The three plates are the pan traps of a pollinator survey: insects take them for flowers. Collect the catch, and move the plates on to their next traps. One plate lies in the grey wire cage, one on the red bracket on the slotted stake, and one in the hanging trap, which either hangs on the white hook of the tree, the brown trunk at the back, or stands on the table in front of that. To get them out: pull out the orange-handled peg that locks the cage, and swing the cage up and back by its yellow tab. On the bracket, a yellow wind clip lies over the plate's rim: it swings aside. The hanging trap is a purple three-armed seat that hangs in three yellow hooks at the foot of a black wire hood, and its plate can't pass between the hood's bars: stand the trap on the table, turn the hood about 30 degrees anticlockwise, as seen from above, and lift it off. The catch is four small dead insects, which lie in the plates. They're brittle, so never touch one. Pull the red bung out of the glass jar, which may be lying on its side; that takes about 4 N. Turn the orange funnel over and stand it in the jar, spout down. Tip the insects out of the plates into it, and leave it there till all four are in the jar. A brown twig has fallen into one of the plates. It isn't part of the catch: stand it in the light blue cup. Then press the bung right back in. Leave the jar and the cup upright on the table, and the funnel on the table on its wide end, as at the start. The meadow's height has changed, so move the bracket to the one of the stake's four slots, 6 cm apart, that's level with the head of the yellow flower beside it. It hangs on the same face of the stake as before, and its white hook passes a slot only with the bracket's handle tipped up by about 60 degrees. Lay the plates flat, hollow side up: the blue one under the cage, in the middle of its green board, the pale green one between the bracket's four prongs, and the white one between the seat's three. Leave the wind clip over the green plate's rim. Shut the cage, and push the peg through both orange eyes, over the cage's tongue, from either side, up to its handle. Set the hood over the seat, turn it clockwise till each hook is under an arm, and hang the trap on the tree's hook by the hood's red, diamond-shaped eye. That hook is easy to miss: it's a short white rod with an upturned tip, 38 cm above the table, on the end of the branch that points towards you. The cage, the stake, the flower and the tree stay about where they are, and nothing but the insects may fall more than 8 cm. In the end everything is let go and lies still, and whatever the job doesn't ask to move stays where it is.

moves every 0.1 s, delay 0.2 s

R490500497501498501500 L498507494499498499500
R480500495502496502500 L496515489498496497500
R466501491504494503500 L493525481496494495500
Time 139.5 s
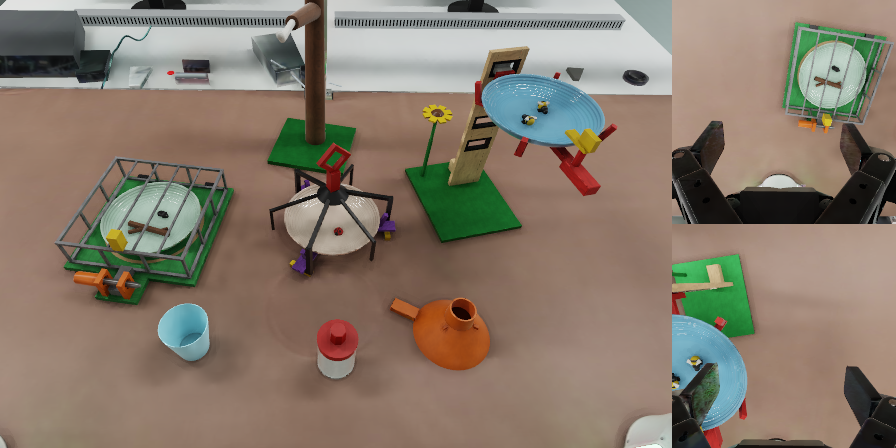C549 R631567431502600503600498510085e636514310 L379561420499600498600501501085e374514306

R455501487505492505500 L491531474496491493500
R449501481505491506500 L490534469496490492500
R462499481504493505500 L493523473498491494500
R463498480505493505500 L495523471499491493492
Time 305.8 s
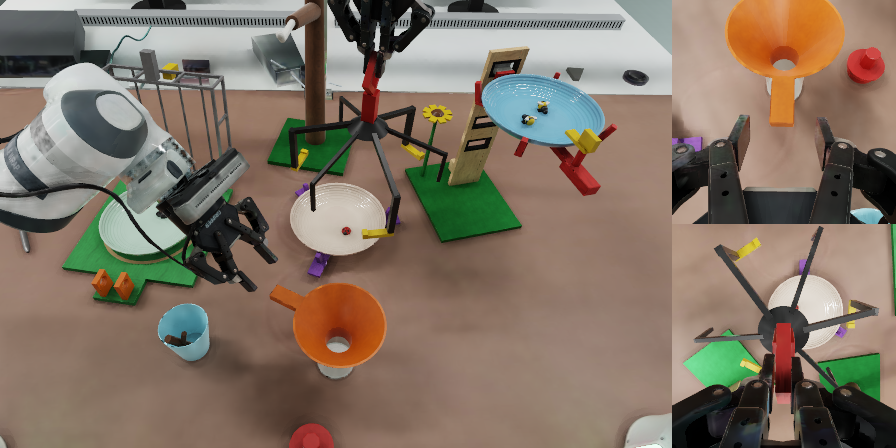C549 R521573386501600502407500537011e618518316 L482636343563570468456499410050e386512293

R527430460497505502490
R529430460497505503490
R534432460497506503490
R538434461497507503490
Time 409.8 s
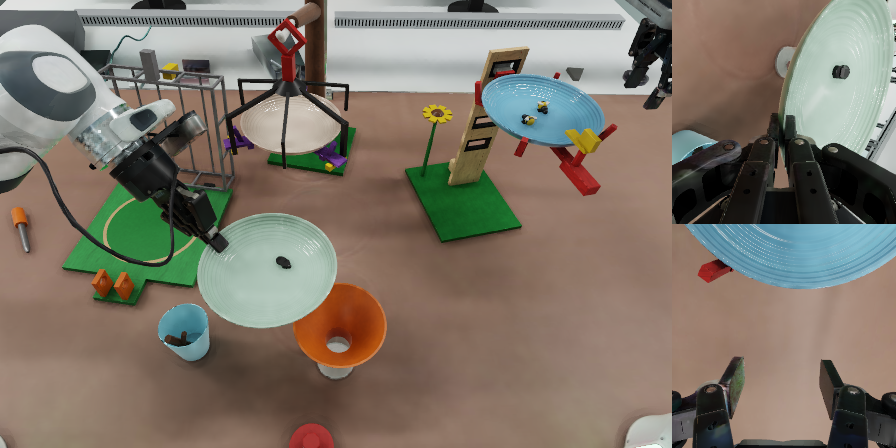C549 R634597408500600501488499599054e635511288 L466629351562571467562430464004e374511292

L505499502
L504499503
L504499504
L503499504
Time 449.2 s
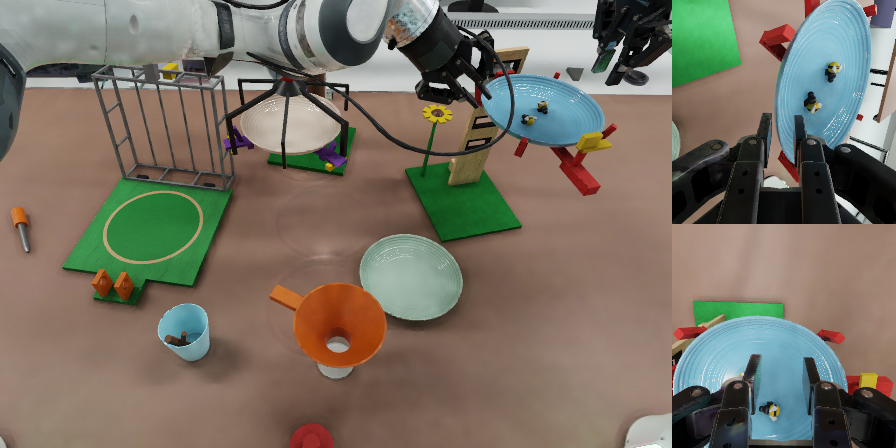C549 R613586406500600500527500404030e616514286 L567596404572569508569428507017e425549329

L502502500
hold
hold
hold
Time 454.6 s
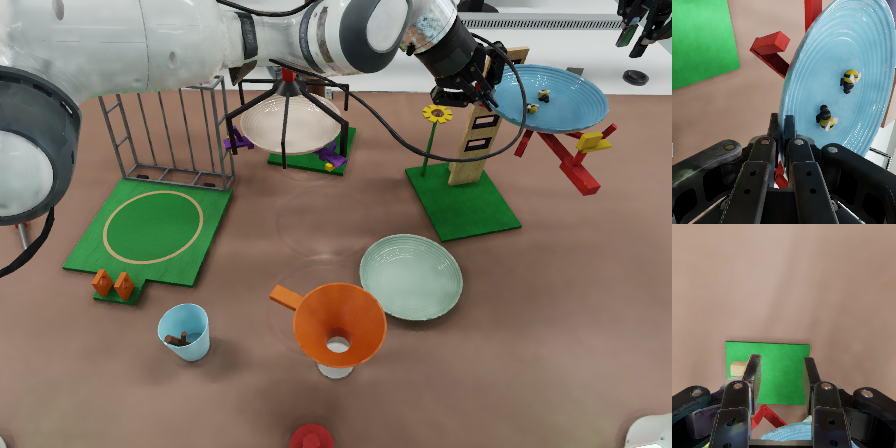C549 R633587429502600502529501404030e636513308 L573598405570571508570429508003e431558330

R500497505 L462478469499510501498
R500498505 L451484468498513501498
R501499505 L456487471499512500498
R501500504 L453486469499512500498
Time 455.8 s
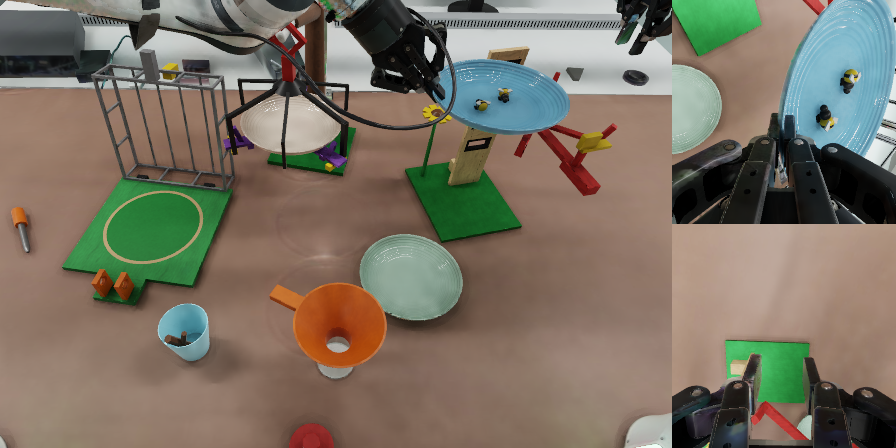C549 R633586430501600501528500404030e636514309 L546589393569571491571430492003e408531325

R500499502 L456487465501513498498
R500499502 L452488463501514498498
L460489468501512498498
L458490468501512498498
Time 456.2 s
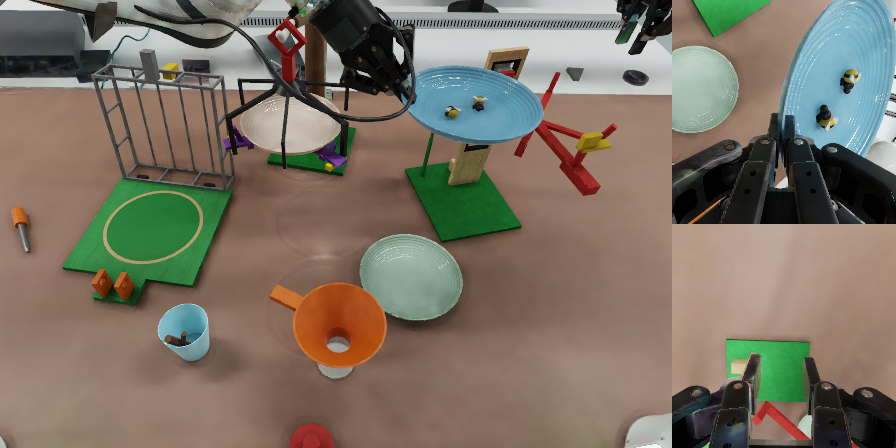C549 R633586430501600500528500404030e637514310 L534588389568572483570430485003e401526321

L458490467501512497498
L454491465501513497498
L462491469501511497498
L461494469502511497498
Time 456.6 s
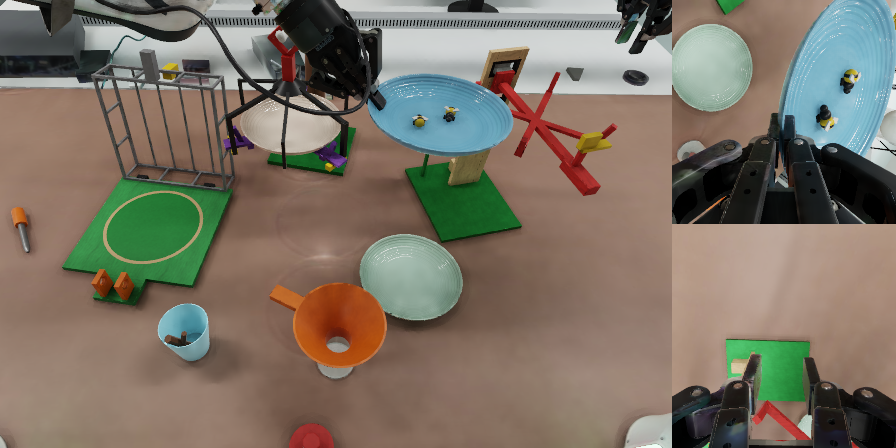C549 R633586430500600500528500404030e637514311 L522588384565572476569431478003e395521317

L460497468502512497498
L456501467501513497498
L464499471501510497498
L464502473501509496498
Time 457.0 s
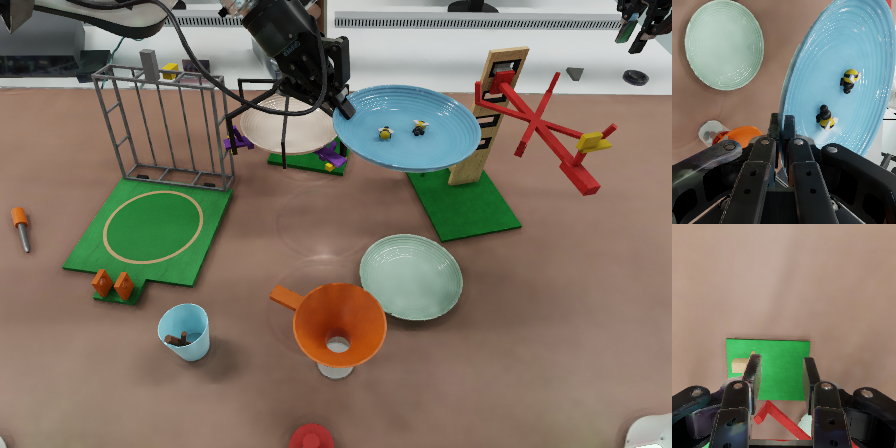C549 R633586431500600500528500404030e638514311 L511589379562572469566431472003e391518312

L464506472502510496498
L460510470502511496498
L467506474501509496498
L470511475501508496498
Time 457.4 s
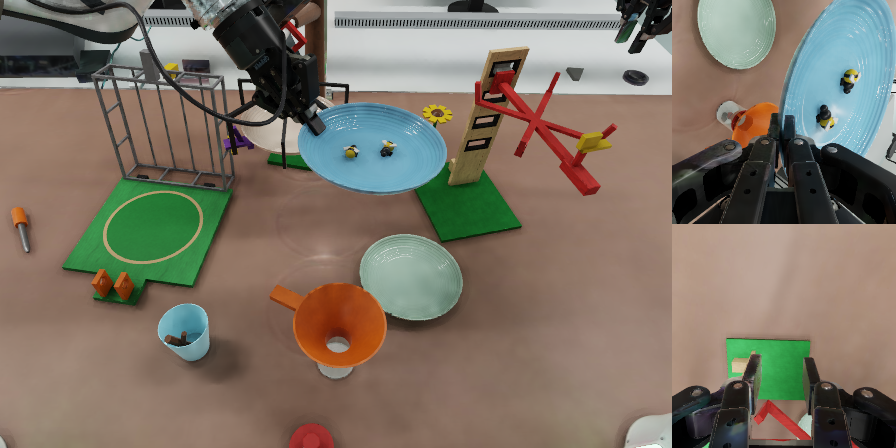C549 R633586431500600500528500404030e638514311 L500594375559572464564431466003e388516309

L472515476501508495498
L471522475501509495498
L477516477501507495498
L479518478501506495498
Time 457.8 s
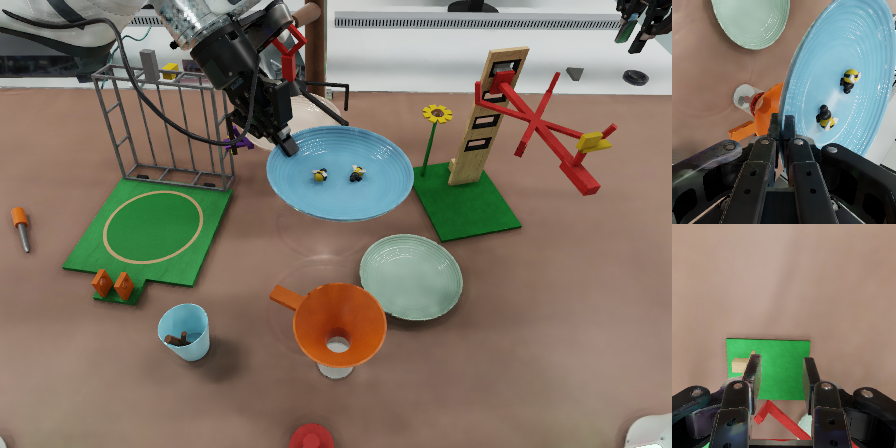C549 R633586431500600500528500404030e638514311 L491601372555572459561431461003e387515307

L481520479502506495498
L480526479502506495498
L485520483502505495498
L487522486502504495498
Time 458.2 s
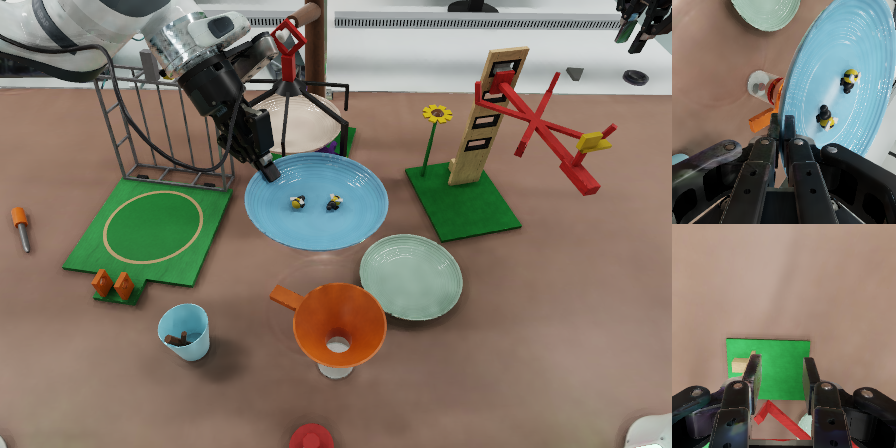C549 R633586431500600500528500404030e638514311 L484611368553572455559431458003e386515307

L490521488502504495498
L491522489502503495498
L493521491502503495498
L495518492502503495498
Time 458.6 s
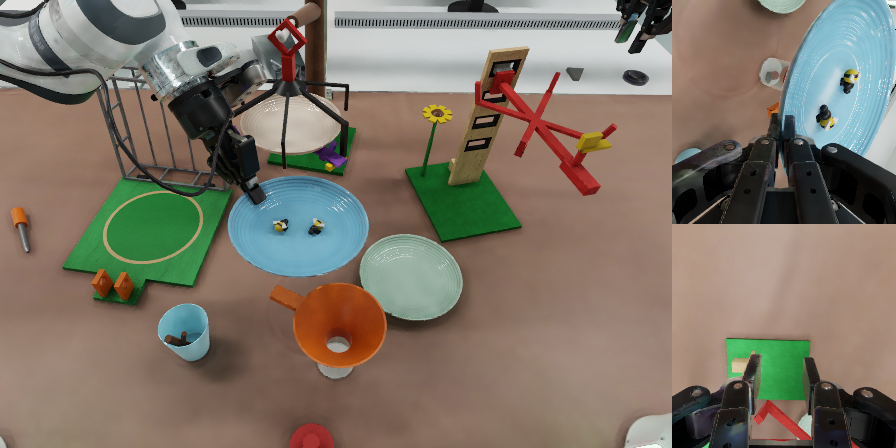C549 R633586431500600500528500404030e638514311 L479619365551572453557431456003e386516308

L498510493502502495498
L499507494502502495498
L500505494502502495498
L500505494502502495498
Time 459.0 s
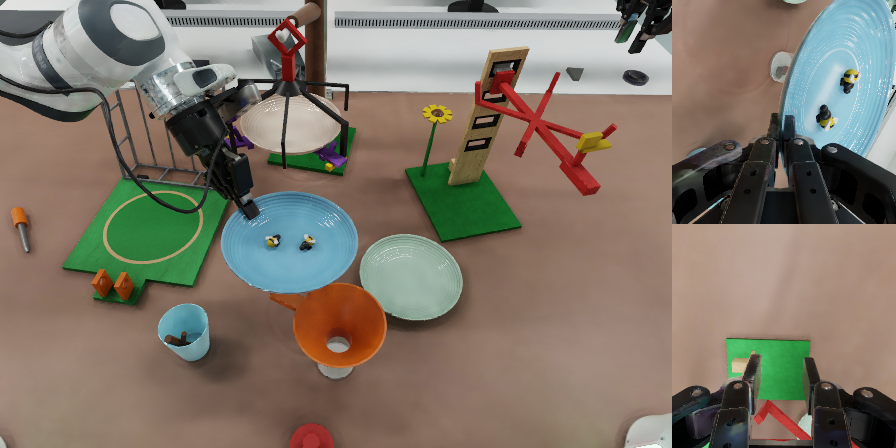C549 R633586431500600500528500404030e638514311 L476625364550572452556431455003e386516309

L499506494502502495498
L499506494502502496498
L499506495502502496498
L500504495502502496498
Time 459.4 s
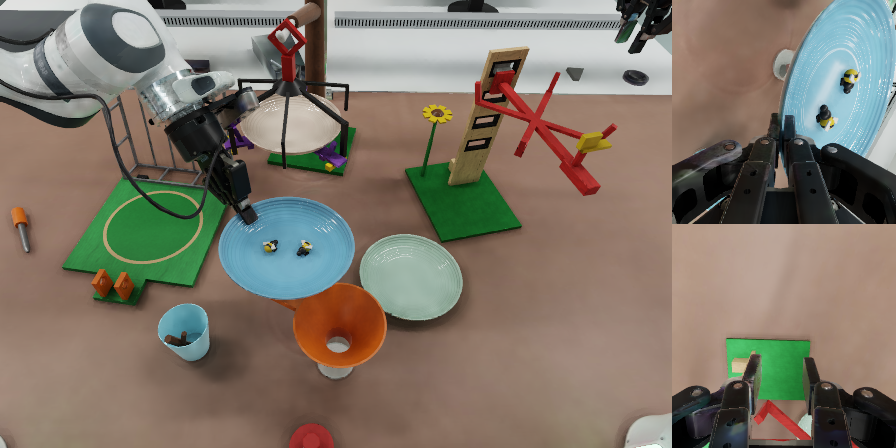C549 R633586431500600500528500404030e638514311 L475628363550572451555430454003e386517311

L501501495502502496498
L501499495502501496498
L501498496502501496498
L501498496502501496498
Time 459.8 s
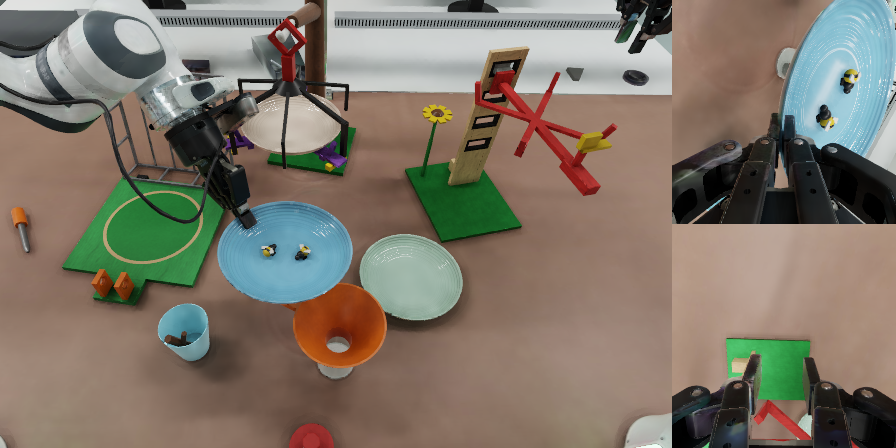C549 R633586431500600500528500404030e638514311 L475630363550572451555430454003e386517311

L501497496502501496498
L502497496502501496498
L502497495502502496498
L502497495502502496498
L502497495502502496498
L502497495502501496498
L502497495502501496498
L502497495502501496498
L502497496502500496498
L503496496501500497498
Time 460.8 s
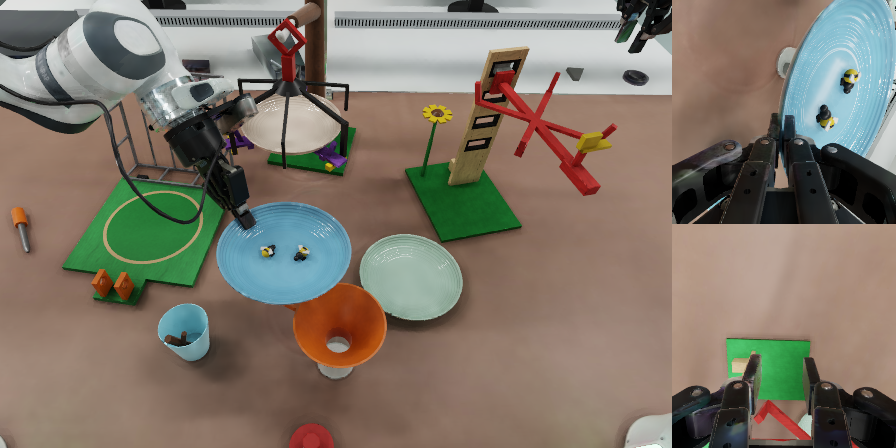C549 R633586431500600500528500404030e638514311 L474630363550572451554430453003e386517312

L503496496501500497498
L503496496501500497498
L503496496501500497498
L503496496501500497498
L503496496501500497498
L503496496501500497498
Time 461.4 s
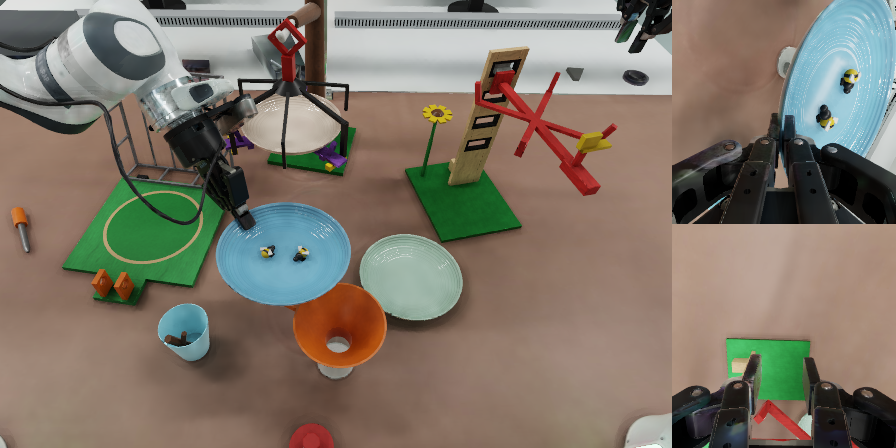C549 R633586431500600500528500404030e638514311 L474630363550571451554430453003e386517312

L501497497
L500497497
L500497498
L500497498
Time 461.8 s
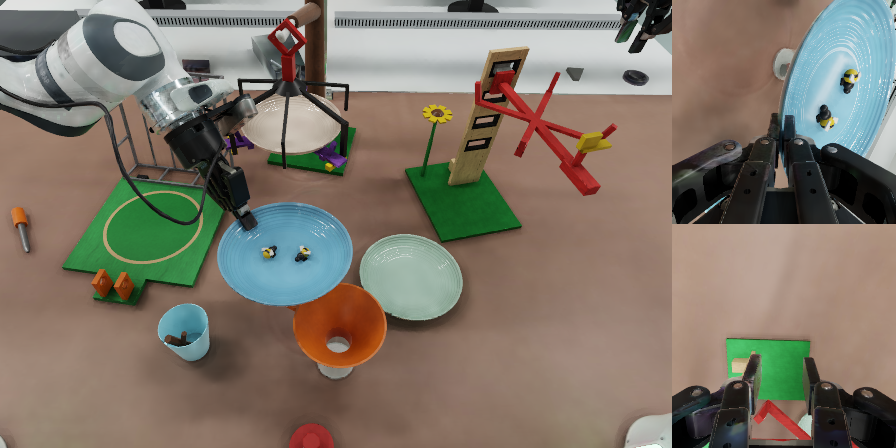C549 R633586431500600500528500404030e638514311 L475630362551570451552429452003e386517312

L500497498
L500497498
L500497498
L499497498
L499497498
L499497498
L499498499
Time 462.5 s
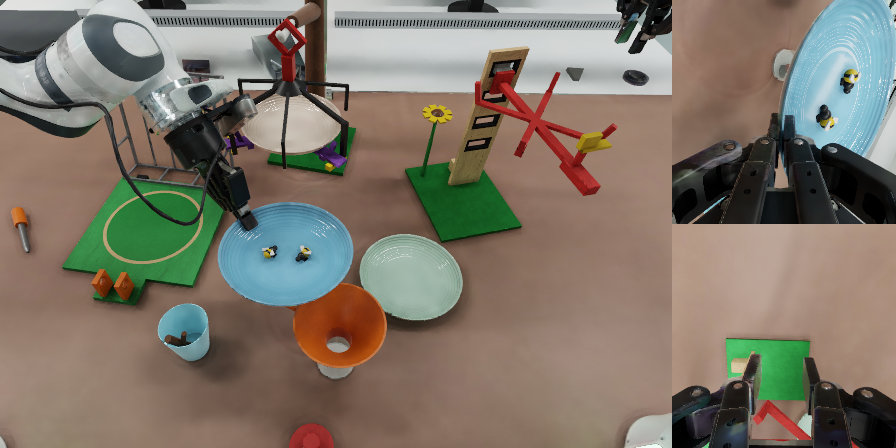C549 R633586431500600499528499404030e638514311 L475630362552570451552429452003e386517311

hold
hold
hold
hold
